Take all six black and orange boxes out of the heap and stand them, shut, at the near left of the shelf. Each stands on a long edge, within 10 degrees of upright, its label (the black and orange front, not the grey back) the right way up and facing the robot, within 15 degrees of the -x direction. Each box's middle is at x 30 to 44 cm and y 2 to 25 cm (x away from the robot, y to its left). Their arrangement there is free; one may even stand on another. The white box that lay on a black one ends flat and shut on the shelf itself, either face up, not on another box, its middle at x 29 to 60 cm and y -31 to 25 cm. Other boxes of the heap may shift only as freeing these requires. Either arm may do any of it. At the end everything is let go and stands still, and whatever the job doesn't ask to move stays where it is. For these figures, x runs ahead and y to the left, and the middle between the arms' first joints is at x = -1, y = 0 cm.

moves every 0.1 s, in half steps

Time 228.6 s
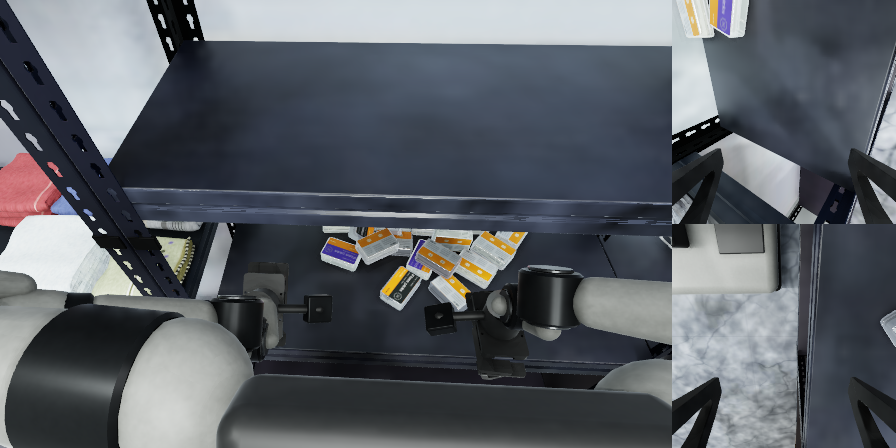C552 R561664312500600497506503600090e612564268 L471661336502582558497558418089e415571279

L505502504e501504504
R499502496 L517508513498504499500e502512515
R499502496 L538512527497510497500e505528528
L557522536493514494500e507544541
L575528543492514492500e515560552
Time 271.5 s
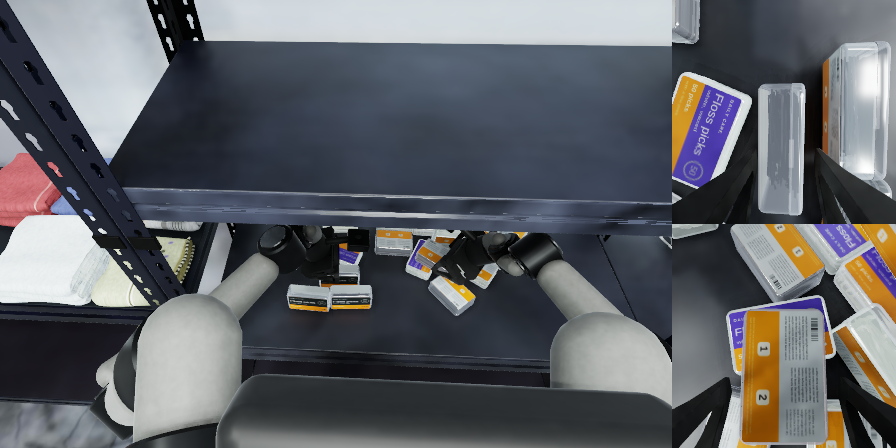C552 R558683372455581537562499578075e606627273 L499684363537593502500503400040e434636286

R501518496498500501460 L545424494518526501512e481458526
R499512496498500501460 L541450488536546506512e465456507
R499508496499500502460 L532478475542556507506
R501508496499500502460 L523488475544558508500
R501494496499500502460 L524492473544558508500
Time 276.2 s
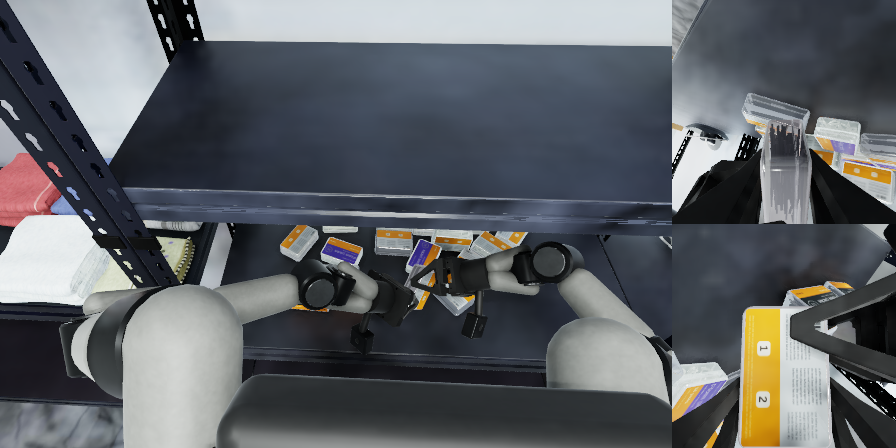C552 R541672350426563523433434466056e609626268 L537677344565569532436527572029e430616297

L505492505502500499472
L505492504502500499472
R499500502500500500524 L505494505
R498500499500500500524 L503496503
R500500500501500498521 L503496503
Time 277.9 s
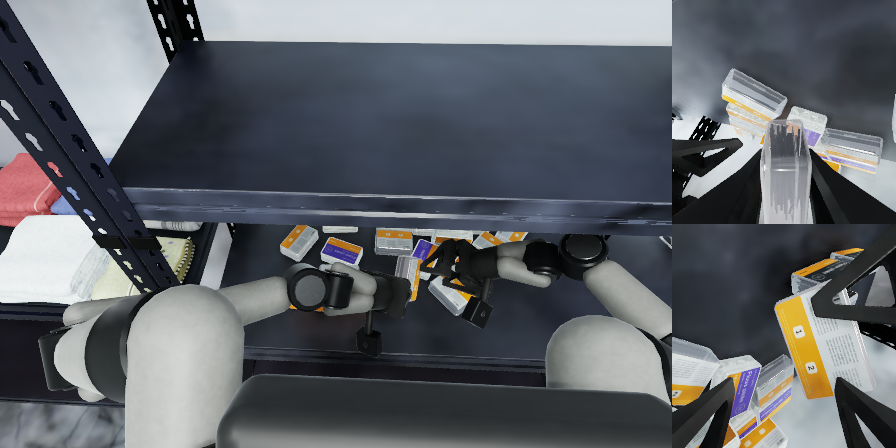C552 R547668352433570525428431503070e614618268 L532673345556572541419535547029e426615293

R491504570462556496500 L452486487468438497490e473480476
R490510568461554498500 L451488489468438497490e476476481
R484516560459554499500 L452492485467440499490
R484516560459556499500 L455488490468440497490
R482512559458554501500 L457494484466440497490
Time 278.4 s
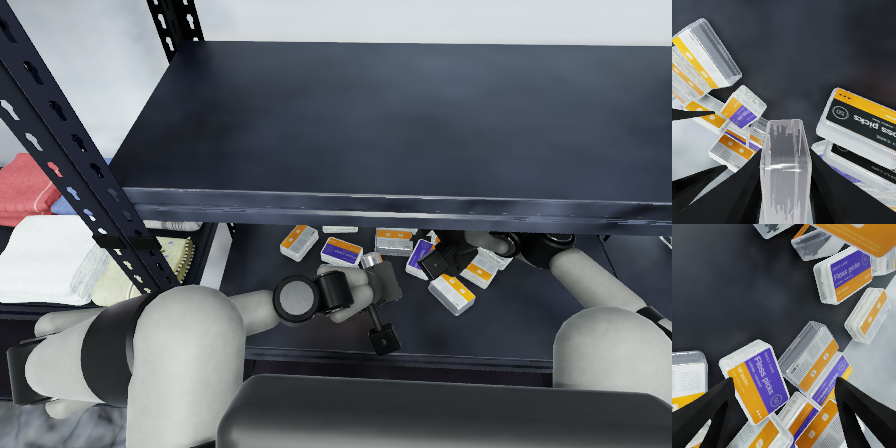C552 R544672369451583525445448565070e608620278 L520667344531584544412543480029e421612288

R480512559458554501500 L454500485468438497490e497494497
R478514558458554501500 L456500486468438497490e501492504
R476512558458554501500 L457500484468442497490
R476512558458554501500 L460496493470440496490
R474510557458552501500 L463500490470440496490
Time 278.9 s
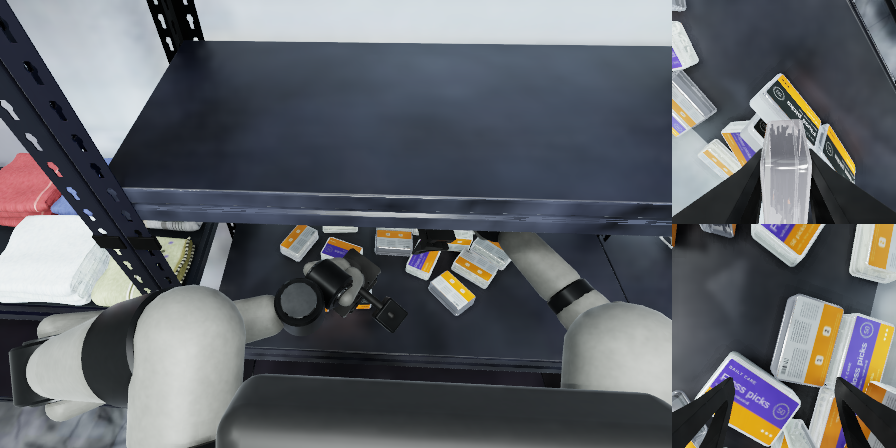C552 R540678383460591512487481597070e594625291 L506667342510594531441531425029e421613288

R477508554463546500500 L469506483468440495490e516494525
R479508548469540500500 L469508485468440495490e516482531
R484514529484524500500 L462504494471442498490
R489522511494508500500 L461504498471440498490
R501518502e496492507 L454546496478458498490
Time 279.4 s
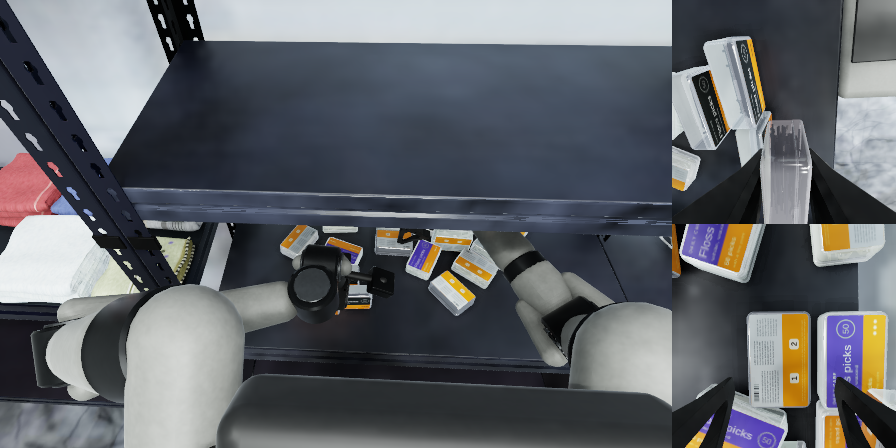C552 R536682390462592503509500600070e582624302 L497669339504600508490509401029e424613292

R506512500e505488504 L444582499488478499490e483518471
R503498503 L447596490492490500490e481516464
R508494508 L452586485493496502490
R509500506 L477550500
R507502504 L489536495
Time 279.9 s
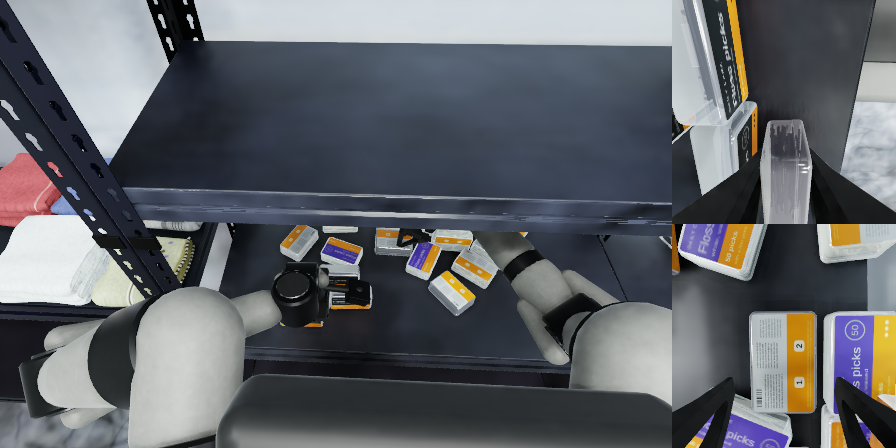C552 R536683390462593503509501600070e582623303 L488685339504600505497505400029e422618286

R505500504 L497518497
L497512497
L498506499
L498506499
L498506499
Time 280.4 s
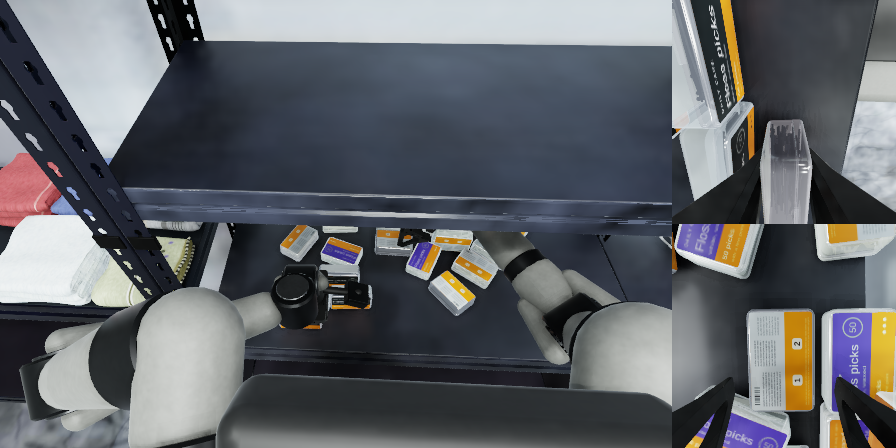C552 R536683390462593503509500600070e582623303 L488687339504600504497505400029e422618286

L498506499
L498504499
hold
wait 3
R502508494 L500500500499500502514
R503518490500498500500 L500500500500500500513
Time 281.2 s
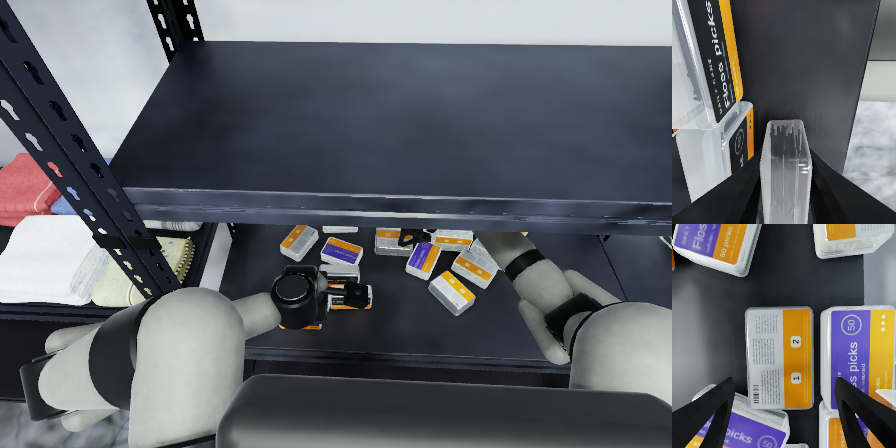C552 R537683390463593504510500600070e582623302 L487687339504600504497504400033e422618286

R501526488 L498500499500500500512
R495532488
R497534489 L508488500
R496534491 L513478499
R491530494 L523452498e506466533
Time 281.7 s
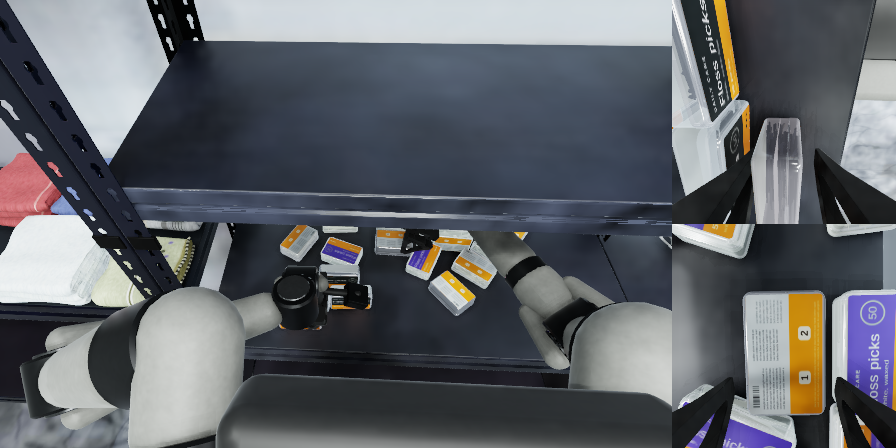C552 R539689389463593503510500600070e582625301 L488686338503600503498503400040e422617287

R489526493 L534426503e510452546
R490526491 L560420514516514494512
R494526492 L581432516527526491512
R493518494500496500460 L597452510537540485507
R494514492498496499460 L602464513544546483500
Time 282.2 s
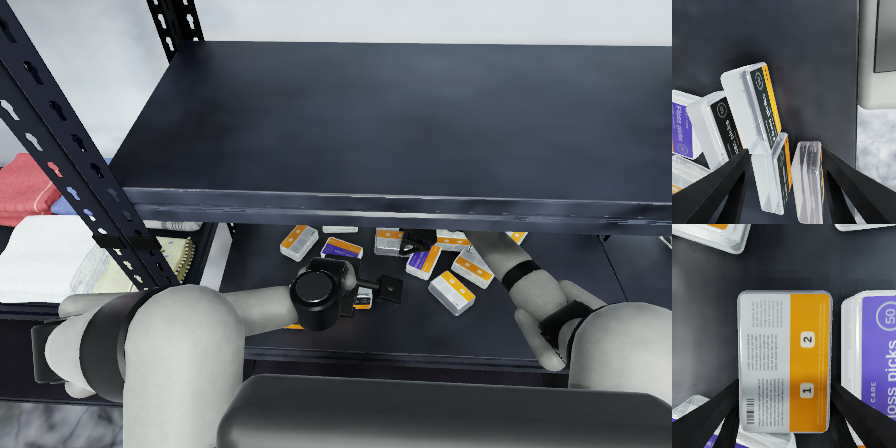C552 R538692389462593504509500600056e581626301 L503672340510598518482520404051e425612293

R494512492498498499460 L600468515544546483500
R496510493498498499460 L602474505542548484500
R498496493498498499460 L599470508544546483500e515502512
R496484493 L597472510543546485500e516500517
R501452480493502504490 L582476512539540488500
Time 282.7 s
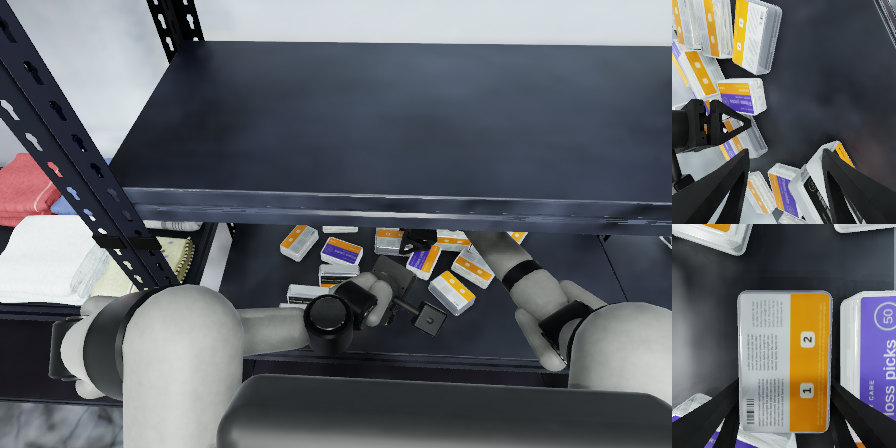C552 R538690388462592503509501600056e583626300 L530665343540580546450560438051e428614294

R507424467487506509490 L574472516535534487500
R523438423470516525490 L549482509523522492500
R539464388457526538490 L531488506516514496500
R555490368448530540490e583498423 L515490504509506498500e507488512
R550502356443526541490e580490420 L506496500e505486512
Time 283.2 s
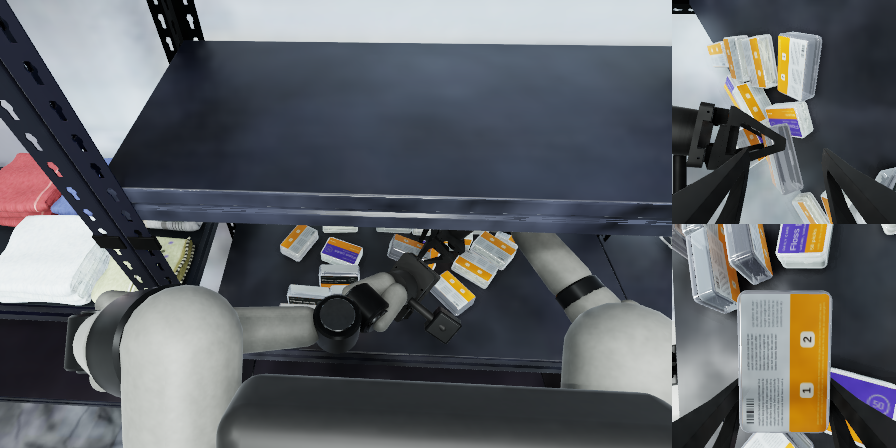C552 R544677366436575486522536591056e598625289 L540661344551570550446571456051e431615297

R544494377451524534490 L503496503
R537484400461522531490 L501496504
R519490424471512523490
R509498444479506515490e526482472
R498498468490502508490e517480490
